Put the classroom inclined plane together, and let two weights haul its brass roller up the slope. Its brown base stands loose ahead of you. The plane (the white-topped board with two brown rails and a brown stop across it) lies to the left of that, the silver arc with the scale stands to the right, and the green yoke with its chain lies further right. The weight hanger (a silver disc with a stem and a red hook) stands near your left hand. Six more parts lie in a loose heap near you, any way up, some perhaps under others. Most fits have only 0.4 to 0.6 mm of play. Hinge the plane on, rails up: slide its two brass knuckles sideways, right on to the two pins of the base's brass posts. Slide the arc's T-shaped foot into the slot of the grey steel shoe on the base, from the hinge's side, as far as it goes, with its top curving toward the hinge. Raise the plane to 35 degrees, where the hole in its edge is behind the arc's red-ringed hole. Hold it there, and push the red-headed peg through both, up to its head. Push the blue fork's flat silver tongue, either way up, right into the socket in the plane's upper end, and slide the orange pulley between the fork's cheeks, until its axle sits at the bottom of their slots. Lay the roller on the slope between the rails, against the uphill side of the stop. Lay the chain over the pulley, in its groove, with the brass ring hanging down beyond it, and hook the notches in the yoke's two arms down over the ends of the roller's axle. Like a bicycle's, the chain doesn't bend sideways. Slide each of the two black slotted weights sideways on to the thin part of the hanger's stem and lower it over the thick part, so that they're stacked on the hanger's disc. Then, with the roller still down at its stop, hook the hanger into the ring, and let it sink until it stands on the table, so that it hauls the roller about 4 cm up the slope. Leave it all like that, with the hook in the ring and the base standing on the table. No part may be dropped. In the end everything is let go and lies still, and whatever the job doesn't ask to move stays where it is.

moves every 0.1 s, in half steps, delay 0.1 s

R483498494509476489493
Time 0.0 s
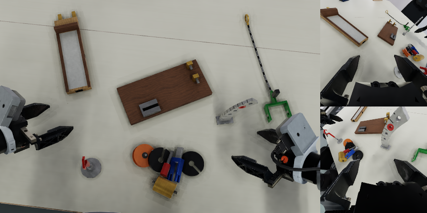C570 R540660292432558545570532564080e567629229 L452660307571550549569465437080e422635240

R466498488517450478493
R452498484522432469489
R447500481524426467493
R449502478522426465490
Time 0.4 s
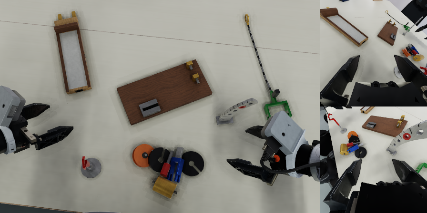C570 R533659291429564529548514587067e568627233 L452660307571550549569465437080e422635240

R451504476522426465493
R451504476522428465489
R451504476522428467492
R453504476522428465489
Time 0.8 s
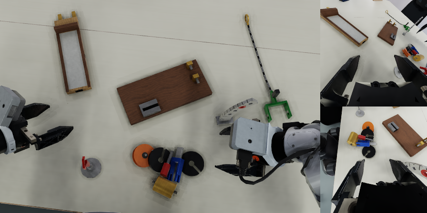C570 R524658288434575509507494600054e569625241 L452660307571550549569465437080e422635240

R455506476522428465493
R455506476522428465490
R455506478522428465493e484480565
R455504480522428465489e479474569
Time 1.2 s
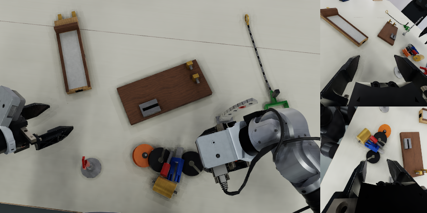C570 R517657286447585497468483593043e567623250 L452660307571550549569465437080e422635240

R457506475520428465492
R457510475518428465489
R459506477522428465493
R466504484520438467490e456470564
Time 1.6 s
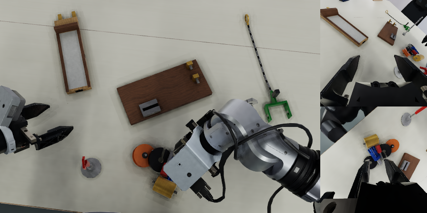C570 R507657283470595491424482562028e561619264 L452660307571550549569465437080e422635240

R472504487519448471493e459462556
R483506490511464478500
R484508488506474487500
R491504495505484491500
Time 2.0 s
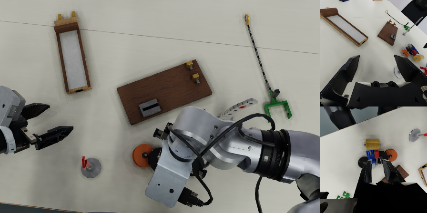C570 R504657281484599494410488541022e555615271 L452660307571550549569465437080e422635240

R494500501505488493500e490470515
R496498502503494496500e495470511
hold
R499502496
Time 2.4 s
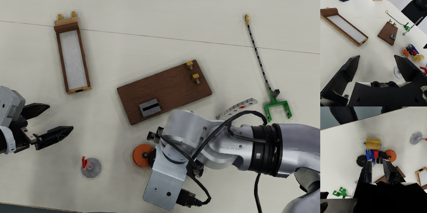C570 R503657281489599496406491534022e553612274 L452660307571550549569465437080e422635240

hold
hold
hold
R496524499503502506505
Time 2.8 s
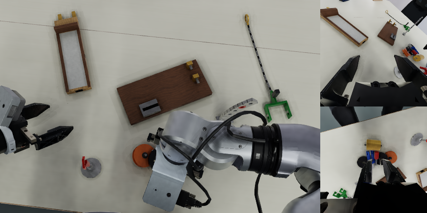C570 R503658281489599495406491534022e553612274 L452660307571550549569465437080e422635240

R492550497505504509505
R494558499505504507500
R494548503e496510501
R496530502e493498505
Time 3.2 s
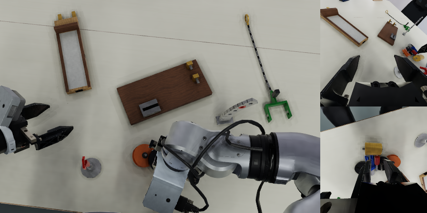C570 R502665280484599496408487536026e554615272 L452660307571550549569465437080e422635240

R500518502
R500508500
R500500502
R498498502500500500480
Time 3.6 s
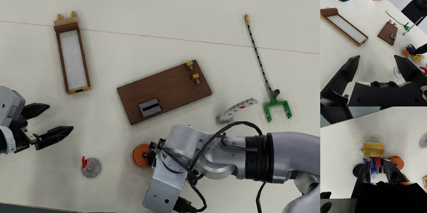C570 R502668280484599497408487537026e553615273 L452660307571550549569465437080e422635240

R500498502502500500480
R500500502502500500490
R500500502502500500494
R500500500500500500494
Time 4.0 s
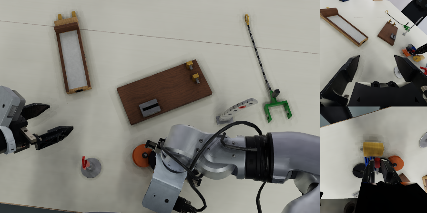C570 R502667280484599497408487537013e553615273 L452660307571550549569465437080e422635240

R500500500500498500494
R500466500
R500432500
R498440498
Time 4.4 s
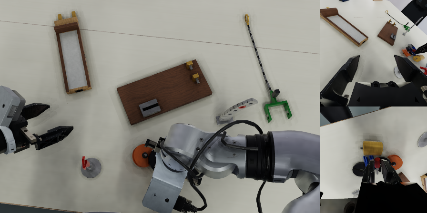C570 R502665280485599498408486536013e553614273 L452660307571550549569465437080e422635240

R496470497e501476504
R498494498e498488502
hold
hold
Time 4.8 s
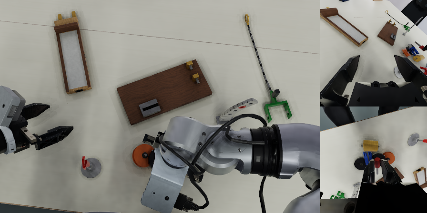C570 R501659280485599498407486535013e553609274 L452660307571550549569465437080e422635240

hold
hold
R550508500500480498490
R598516497499456496490
R630522495497438494490
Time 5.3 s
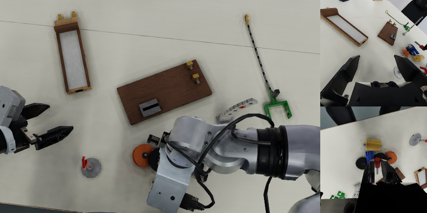C570 R506659281485599497406487531013e556608271 L452660307571550549569465437080e422635240

R628522490498428496490
R620528491496434497490
R616536489496440497490
R572542493496462497490
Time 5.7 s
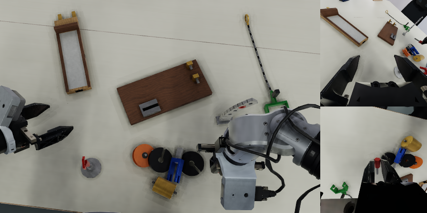C570 R528664280488599492401488496013e566604261 L452660307571550549569465437080e422635240

R540542497499482496490
R508524503502494498490
R502510504
R501502504
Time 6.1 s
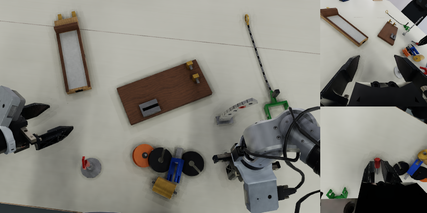C570 R535670279491599489402489483013e567607260 L452660307571550549569465437080e422635240

hold
hold
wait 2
R500500500500500500514 L504502518501478508500
R500498498500500500513 L508504533502456516500
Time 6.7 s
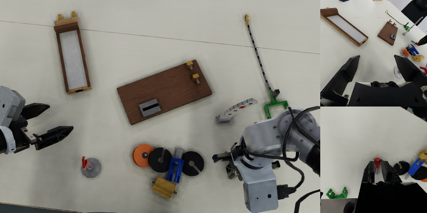C570 R535670279491599490402489483014e566607260 L452660307570550551570465438080e423636240

R500498498500500500510 L516502542503442520495
L514498545503440524495
R502468500498504500500 L512502543501440524494
R504436503496506502500 L511504541499440524500
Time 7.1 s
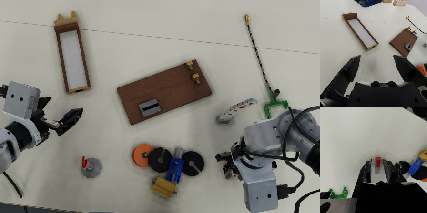C570 R535669280491599490402490484025e567606260 L454661315542556571591476465075e432643242

R506436503484526516500 L513508539499440526500
R508456497472542530500 L511508537498440529500
R510474501465556539500 L508506533499448526495
R507476505467558541500 L510504529499456524495
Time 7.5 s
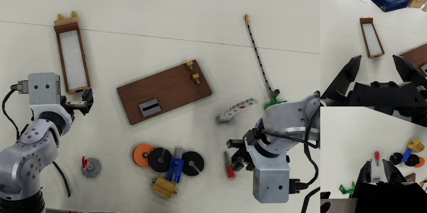C570 R536660281480597484402480501025e567602259 L456661322507559580599488501072e448650248

R507478507467560543500 L507504521500468518500
R509480507467562543500 L512500517502478514500
R509480509467562543500 L512496513503488508500
R509480511469560540500 L515492510503496506500
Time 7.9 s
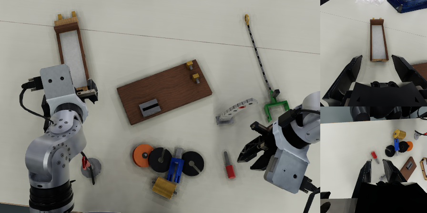C570 R538657282451584478417462540025e568603258 L455663325483560579597498522068e457650252

R509480511469560540500 L515492508
R511480511469562540500 L517492506
R514480512469562540500e509530477 L519492506
R514480514469562540500e512528470 L519490504
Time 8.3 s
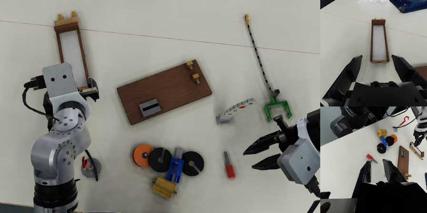C570 R539654283426566485447457573025e568606258 L455663326480559578597500525068e459650252

R515474522471564540500 L517490504
R513468525475562540500 L513492504
R515474520471562540500 L508494503
R516476516471560540500 L504496501
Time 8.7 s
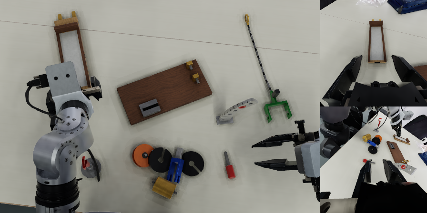C570 R541650285411546505487465593025e570610252 L457662326481559579597500523068e459650253

R516478518469562540500
R518478516469562540500
R516484512470554536500
R513488510476546529500
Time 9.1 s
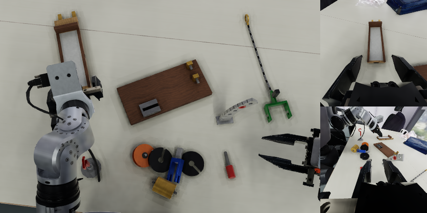C570 R543646288409527531527484595025e572608247 L457662327482558579597500523068e459650253

R511494507480534521500
R510498503484524516500
R508502499489516509500
R508502499493512505500e502500484
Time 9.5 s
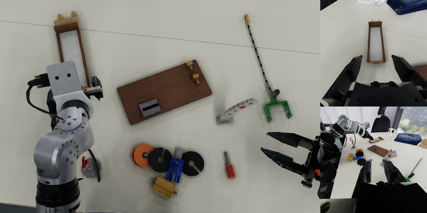C570 R544645290413519545546498589025e573606243 L457662327482558579597500523068e459650253

R508502497496506501500
R504500498
R502496502
R503502496
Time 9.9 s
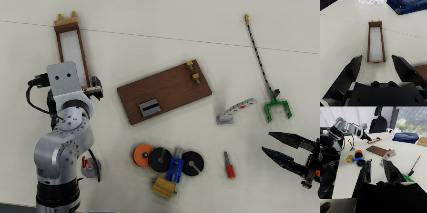C570 R544645290414518548549501587025e573606242 L457662327482558579597500523068e459650253

R503504496
R503504496
R502502498
hold
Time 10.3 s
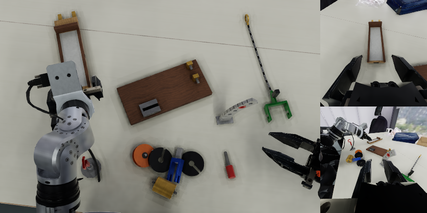C570 R545645290414519548549501587025e573606242 L457662327482558579597500523068e459650253

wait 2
L495520511502498500500
L491540521
L489550526
L491548521
